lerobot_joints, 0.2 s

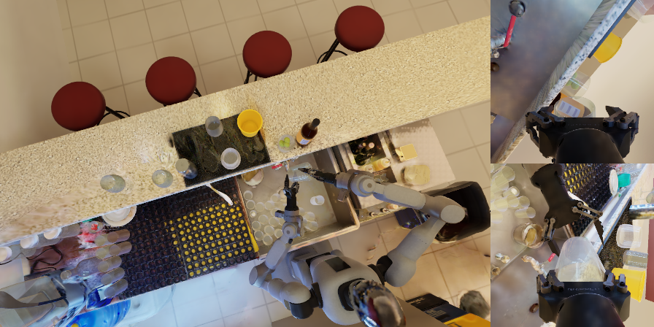R joints 55 47 -73 104 20 -4 -43, 545 10 669, 49 61 -62, 34 53 78, 75. L joints 59 -65 -1 -124 -143 -29 5, 558 62 645, 93 -24 29, -9 59 80, 101. Camera 449 338 1949, 17 -5 -98, -29 -96 0
{"right_j1.pos": 54.7, "right_j2.pos": 46.9, "right_j3.pos": -72.7, "right_j4.pos": 104.5, "right_j5.pos": 19.6, "right_j6.pos": -4.1, "right_j7.pos": -42.9, "right_grip.pos": 74, "left_j1.pos": 58.6, "left_j2.pos": -64.8, "left_j3.pos": -0.7, "left_j4.pos": -124.2, "left_j5.pos": -142.6, "left_j6.pos": -29.3, "left_j7.pos": 5.0, "left_grip.pos": 99}

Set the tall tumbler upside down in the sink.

{"right_j1.pos": 54.7, "right_j2.pos": 46.7, "right_j3.pos": -72.4, "right_j4.pos": 104.6, "right_j5.pos": 19.6, "right_j6.pos": -4.2, "right_j7.pos": -42.7, "right_grip.pos": 33, "left_j1.pos": 58.5, "left_j2.pos": -64.6, "left_j3.pos": -0.8, "left_j4.pos": -124.4, "left_j5.pos": -142.8, "left_j6.pos": -29.3, "left_j7.pos": 4.7, "left_grip.pos": 100}
